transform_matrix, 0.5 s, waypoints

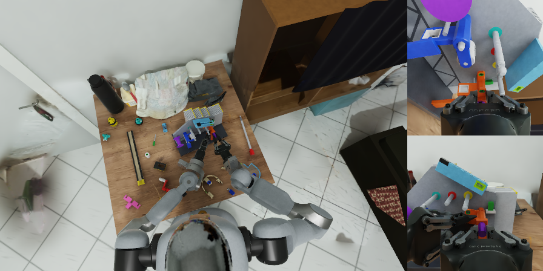R 511 -102 124, 91 32 -27, 34 -94 1, 15. L 528 -74 126, 90 -41 -13, 6 -16 98, 16. Camera 78 -21 1264, 36 -2 -93, -8 -100 -1
right matrix: 0.250 0.336 0.908 0.511 0.099 -0.942 0.321 -0.102 0.963 0.010 -0.269 0.124; gripper: 0.015
left matrix: 0.423 0.063 0.904 0.528 0.898 -0.163 -0.409 -0.074 0.122 0.985 -0.126 0.126; gripper: 0.016

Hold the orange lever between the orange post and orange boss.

right matrix: 0.250 0.338 0.907 0.512 0.100 -0.941 0.323 -0.101 0.963 0.010 -0.269 0.125; gripper: 0.029
left matrix: 0.422 0.064 0.904 0.528 0.898 -0.164 -0.408 -0.074 0.122 0.984 -0.127 0.126; gripper: 0.031
